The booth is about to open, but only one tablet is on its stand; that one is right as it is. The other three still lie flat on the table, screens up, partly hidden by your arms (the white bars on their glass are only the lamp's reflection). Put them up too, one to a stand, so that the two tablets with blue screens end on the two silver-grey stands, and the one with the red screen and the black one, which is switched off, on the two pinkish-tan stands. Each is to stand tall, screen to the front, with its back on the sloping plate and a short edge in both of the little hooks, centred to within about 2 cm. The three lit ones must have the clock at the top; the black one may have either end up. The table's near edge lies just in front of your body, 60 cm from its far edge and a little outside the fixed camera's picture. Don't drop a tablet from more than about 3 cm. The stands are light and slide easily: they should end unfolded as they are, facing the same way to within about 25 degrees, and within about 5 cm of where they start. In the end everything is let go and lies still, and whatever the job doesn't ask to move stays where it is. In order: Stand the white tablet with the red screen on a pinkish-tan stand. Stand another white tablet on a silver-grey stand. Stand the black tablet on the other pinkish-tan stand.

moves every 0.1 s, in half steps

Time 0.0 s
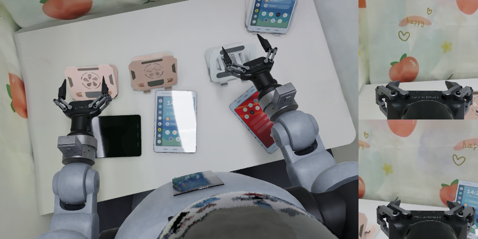C579 R543702348464523590593502537102e602682195 L440703317492523597600500509102e447678157

R512514492494500501490 L501504480500502500500
R525526484488500502490 L503508458498504500500
R538538478484500501475 L502514438496506499500
R543540475481498503480e538470490 L501510431498508502500e473424443
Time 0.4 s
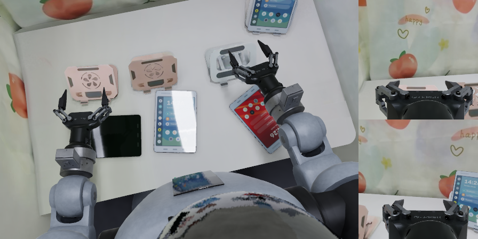C579 R547707345462530588593507537083e604680193 L440705308495523597600500505102e446671150

R538536478484500501487e536472494 L502510441498506502500e471432455
R540538478484500499475 L502512441498506502500
R541542474479498503478 L503510434498508500500
R549548474480498501484 L502516425496508499500
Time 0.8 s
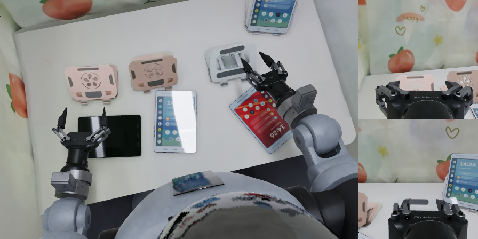C579 R555715340461541582592514537056e610675192 L441707295500524597600500500102e443656141

R535530484488500500500 L500510451
R534532481486500502477 L500512451496504501500
R539538476481500503478 L502512438498506502500
R549546474480500501485 L502518425496508499500
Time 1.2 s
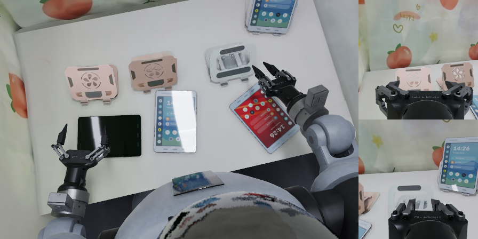C579 R562723335459549577591520536034e614671191 L441708283504526597600501495102e443644135

R534532481486500500500e536474506 L498516449496504499500
R534532481486500500478e543470509 L498514449496504501500
R539538474482498501478 L502510438498506502500
R547546471479500503484 L501518423494506501500
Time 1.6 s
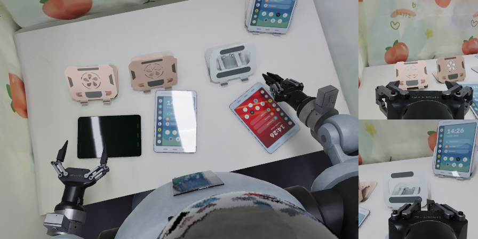C579 R568730330458558570591525534012e620666193 L442710272508527596600501491102e444634132

R535530484486500502500 L498514449496504499500
R531530483488500500490e542466517 L499512455496504499500
R532530481486500502491e551458521 L500510451498506500500
R532536477484498499500 L499512447
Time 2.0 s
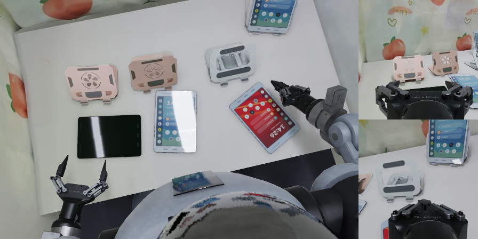C579 R574735327457564564590530531000e627661195 L442712262512529595599501487102e444625131

R529526485488500500500 L497512457496502501500
R520516489494500501500 L499508471
R516512490494500501500e537464520 L500506478498502500500e519494497
R513512492494500501500e544458526 L501506480e521496495
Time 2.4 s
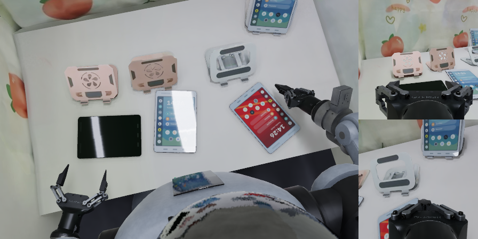C579 R578738325456566561590532529000e631657198 L442713256513530594599500486102e446622130

R512516490494498499500 L497506481500502502500
R510514489494500499500 L499504482
R510512491e523474518 L499504482
R511510494496500501500e531468523 L499504482
